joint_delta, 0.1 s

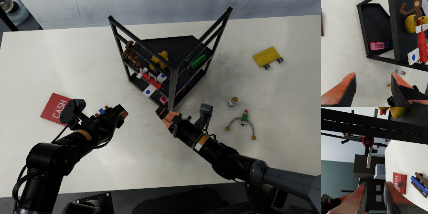R joints 53 90 -34 20 -44 71, 265 44 239, 70 70 -13, -1 -17 -98, 25. L joints -20 58 -53 -17 55 -47, 251 168 257, 52 -41 -75, 40 -66 64, 46. Camera 73 59 874, 31 -2 -95, -8 -100 -1

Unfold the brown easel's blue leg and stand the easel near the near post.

R560523531565460436501 L471536509585479448499
